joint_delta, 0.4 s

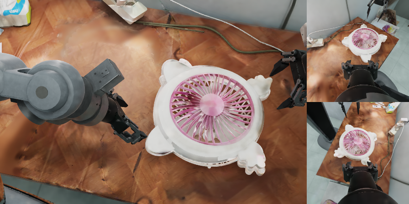R joints 5 51 -41 62 2 9 -87, 566 -229 168, -8 33 -94, 88 46 9, 81. L joints 9 -41 52 -127 -116 41 -63, 384 34 152, 39 -28 -88, -60 -80 -1, 87. Camera 16 -161 986, 45 19 -87, 39 -92 0

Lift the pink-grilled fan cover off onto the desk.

R573594373365544594505499 L442446557529457477486499
